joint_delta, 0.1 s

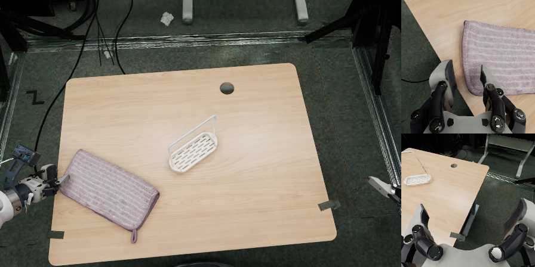R joints -106 -69 150 -119 -12 -48 75, 351 -437 260, 89 38 -25, 39 -92 -1, 126. L joints 90 -52 -89 -76 40 -43 -38, 461 372 29, 58 -52 -63, -49 -84 23, 40. Camera 174 -8 906, 40 -4 -92, -9 -100 0

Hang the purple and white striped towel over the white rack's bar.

L497509517506497505517474
